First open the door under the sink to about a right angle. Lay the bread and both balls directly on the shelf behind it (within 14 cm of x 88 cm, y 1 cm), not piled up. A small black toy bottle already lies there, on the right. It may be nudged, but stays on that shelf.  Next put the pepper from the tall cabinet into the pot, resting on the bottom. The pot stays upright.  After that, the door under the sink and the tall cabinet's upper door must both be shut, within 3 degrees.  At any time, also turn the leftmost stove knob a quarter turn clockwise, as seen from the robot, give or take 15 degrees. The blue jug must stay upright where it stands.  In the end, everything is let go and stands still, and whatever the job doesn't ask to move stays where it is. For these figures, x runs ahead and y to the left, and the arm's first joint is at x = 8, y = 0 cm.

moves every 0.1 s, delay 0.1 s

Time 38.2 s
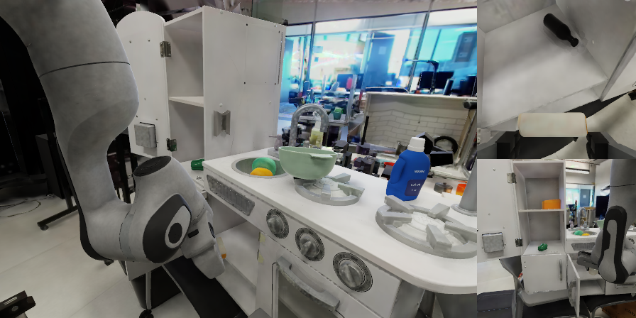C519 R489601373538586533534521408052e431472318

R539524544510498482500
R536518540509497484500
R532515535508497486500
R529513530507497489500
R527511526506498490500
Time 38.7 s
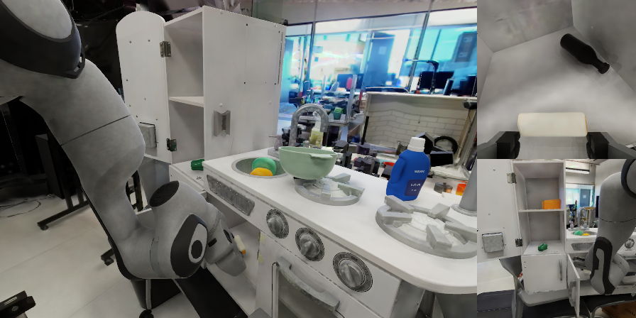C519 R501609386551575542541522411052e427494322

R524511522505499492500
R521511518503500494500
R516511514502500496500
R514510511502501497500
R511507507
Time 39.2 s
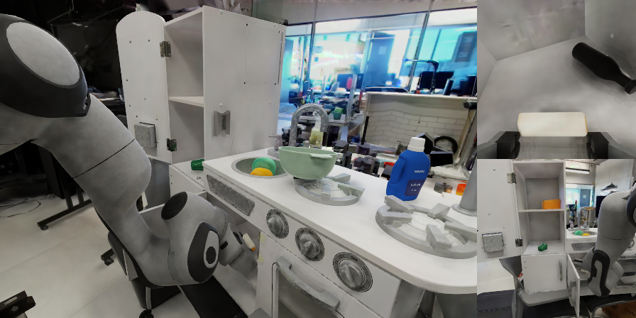C519 R508613393556569547546521414052e428507320

R510504504
R508502501
R508500500501503500500
R508500498500503500518
R508499497500503500518
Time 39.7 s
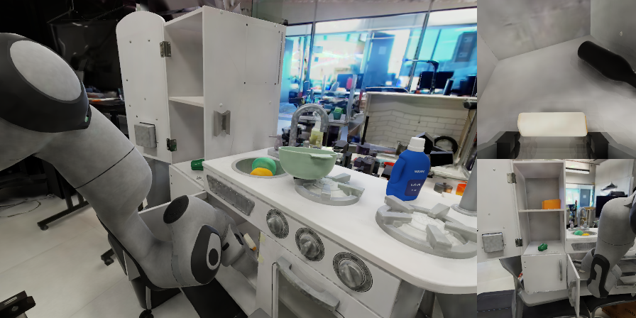C519 R508614395556568548547522414056e428511318

R507499498500503500510
R505499498
R502500499
hold
hold
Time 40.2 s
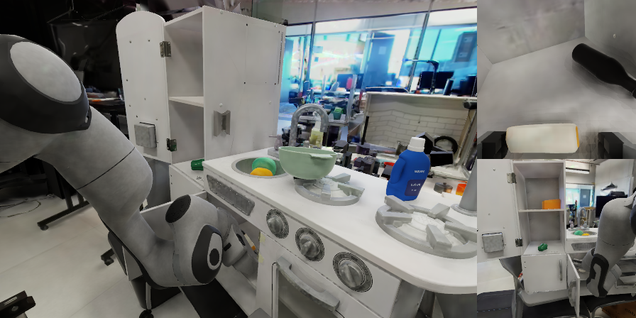C519 R510614394557568546544522413070e428512318

hold
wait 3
R496495498500499500508
R493490495500499500508
R489485492500499500506
R486481489
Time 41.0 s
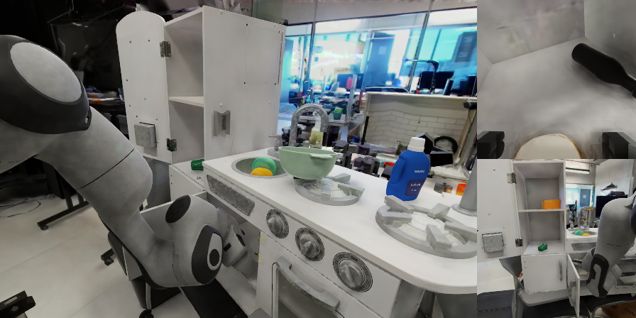C519 R510614394558567547544522413077e428511318

R482481483499501501500
R478482479498502501500
R476485474497504502500
R475488470497505503500
R472489462495506504500
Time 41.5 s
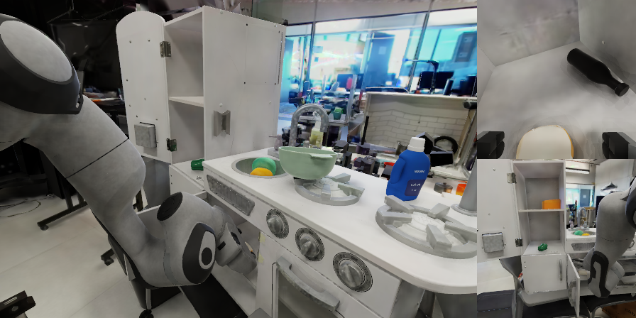C519 R507611390559567545543521412077e424506321

R469488454494508504500
R463479445491508506500
R457470440488508507500
R455452446485503510500
R455436452482499511500
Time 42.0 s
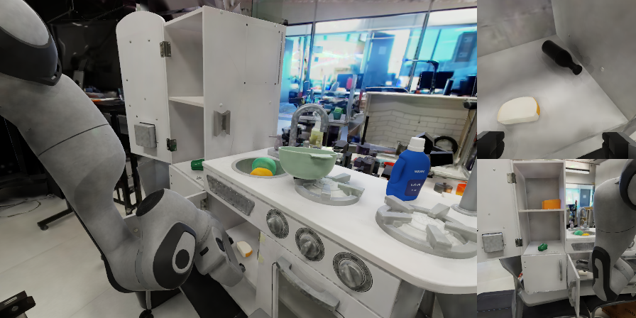C519 R500608376560573534535515407077e417493323

R458420465479492514500
R461409474477487515500
R466401484478483516500
R470398490479479515500
R477403496481477514500
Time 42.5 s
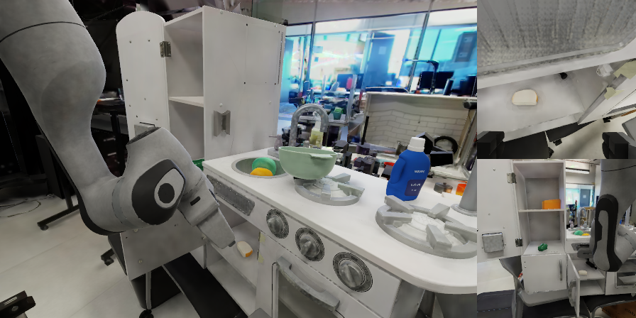C519 R492579371547586519544495411077e416457316

R483409500483475512500
R490424505486474509500
R496437510489474507500
R505451518492472504500
R514460526494471502500
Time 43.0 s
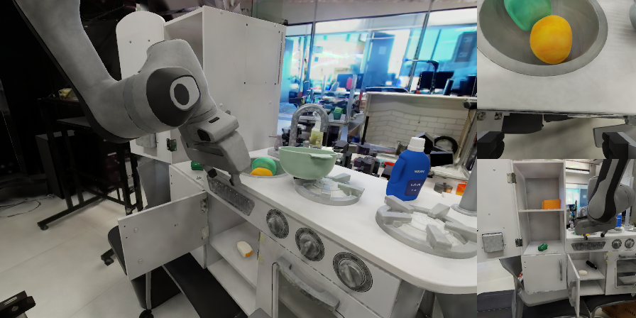C519 R493550376533593514568487428077e423433300

R519471529496471500500
R522478530497472499500
R521485530498474499500
R521489530498476499500
R522494533498476499500
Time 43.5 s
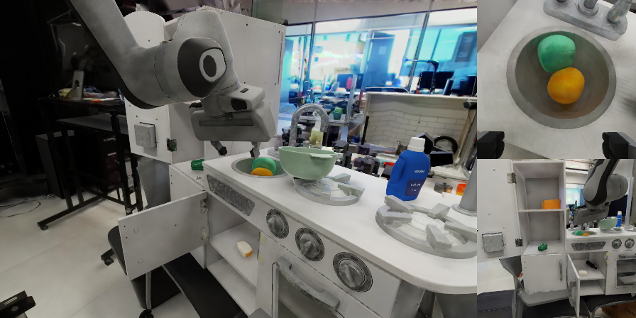C519 R501541384528594521585485450077e432432296

R523497535499475499500
R524500536499476499500
R525502537499476500500
R522506534499480500500
R519508532500482500500
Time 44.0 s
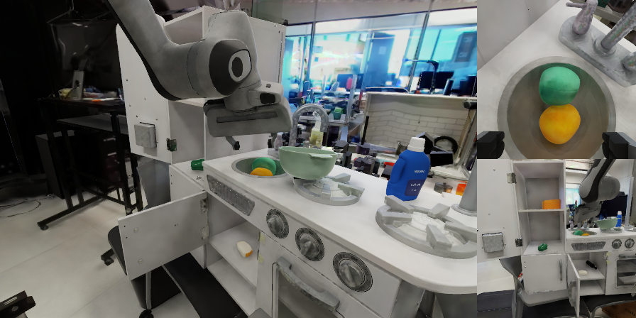C519 R511539395523594525595483475077e441439297

R513511527501487500500
R509513523501490500500
R504510516501493500500
R501505512501494500500
R499500509501495500500
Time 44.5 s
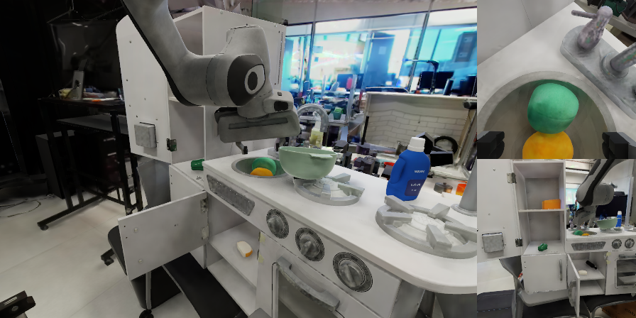C519 R516544401520594527598483486077e447447300

R498496507501496500500
R497495505501497500500
R496495504500497500500
R497496503
R498498501
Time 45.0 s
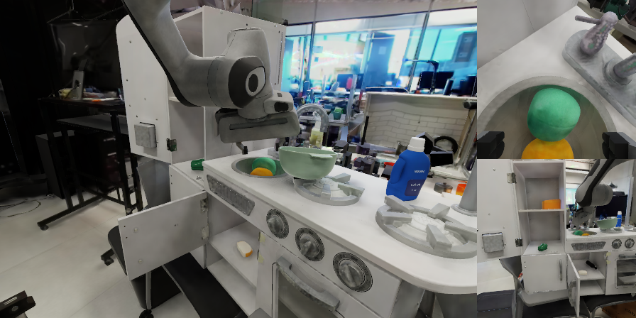C519 R516544403520594528598483488077e448448300

hold
hold
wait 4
R501508502
R503517505
R505526508
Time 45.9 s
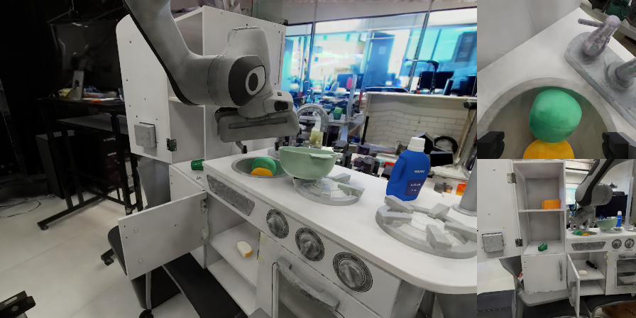C519 R516544403519594528598483489077e448449301

R508533511501499499500
R509532512
R509529513
R509522513502500498500
R508516512503500497500
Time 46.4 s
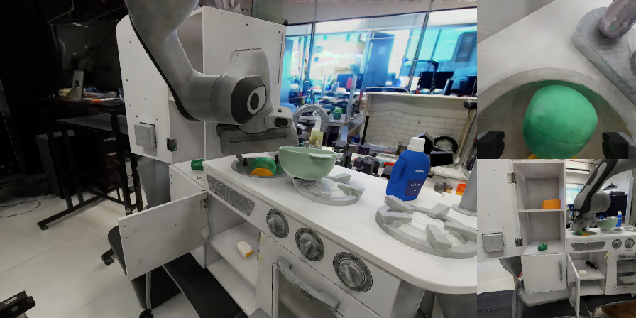C519 R516554404518595527598484490077e450455303

R507509511503500497500
R506505509502500498500
R505502507
R504501506
R503502505502500498495
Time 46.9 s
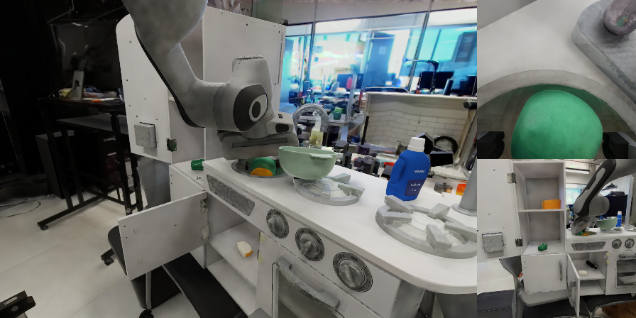C519 R518557406519594528598484490077e451459304

R502502504501500498495
R502503504501500498493
R502502503501500499493
R501501503501500499493
R500500502501501499493
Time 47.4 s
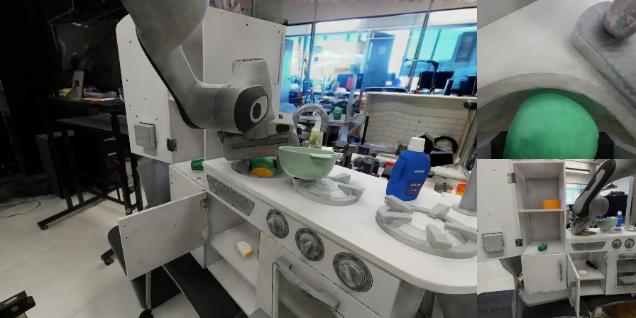C519 R518557406520594528598483490059e451460305

R500499501501501500495
R499499500500501500493
R499499500500501500493
R499499500500501500495
R499499500500501500495
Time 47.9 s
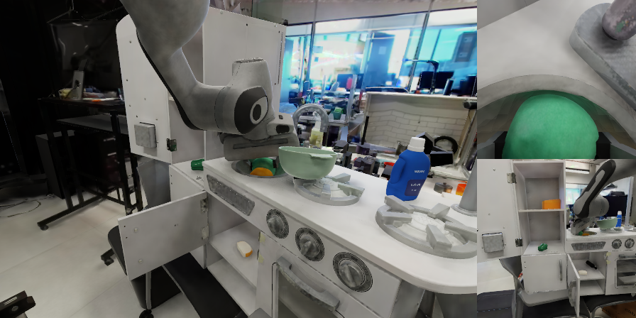C519 R518558407520594529598482490055e451460305

R499499500500500500507
hold
hold
hold
R498492497
R497486495499499499500
